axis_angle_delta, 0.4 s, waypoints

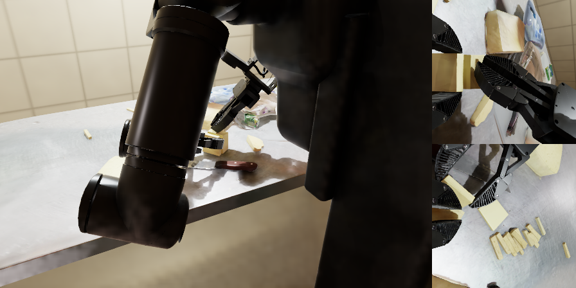R 391 8 75, 25 60 -76, 93 -37 0, 14. L 361 42 49, 49 -76 -42, -84 -54 0, 53. Camera -426 426 504, 79 -40 -47, -45 -89 0

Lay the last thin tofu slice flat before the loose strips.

right position: 0.0 0.0 0.0; rotation: 0.64 0.17 0.75 0.1; gripper: 1.4
left position: -0.1 0.4 0.5; rotation: 0.79 -0.45 -0.41 0.4; gripper: 5.1
